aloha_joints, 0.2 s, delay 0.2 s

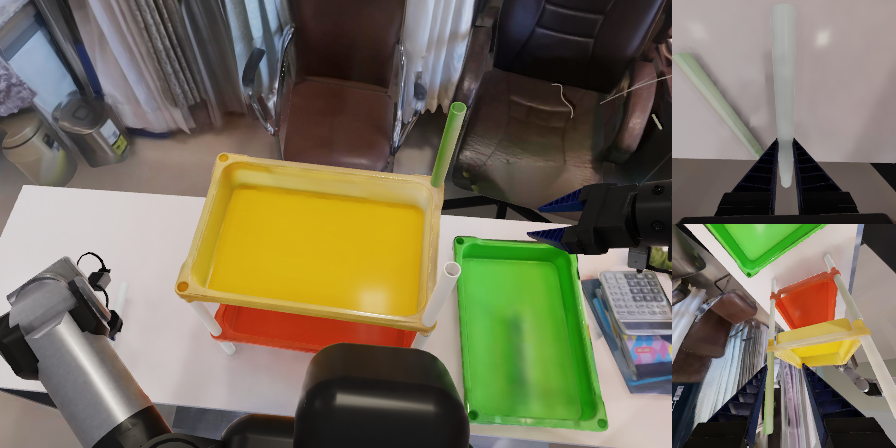R joints 50 -122 -72 -76 -150 79 30, 422 -287 497, 28 58 -77, -90 44 0, 51. L joints 90 151 16 -60 4 -39 -41, 297 567 71, 1 1 -100, 2 -100 -1, 22. Camera 7 2 1204, 48 5 -87, 8 -100 -1
[1.569, 2.628, 0.275, -1.048, 0.073, -0.684, -0.724, 0.21, 0.872, -2.122, -1.252, -1.333, -2.626, 1.375, 0.527, 0.49]

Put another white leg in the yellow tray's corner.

[1.100, 2.300, 0.158, -1.344, -0.072, -0.631, -0.529, 0.00, 0.872, -2.122, -1.252, -1.333, -2.626, 1.375, 0.527, 0.50]
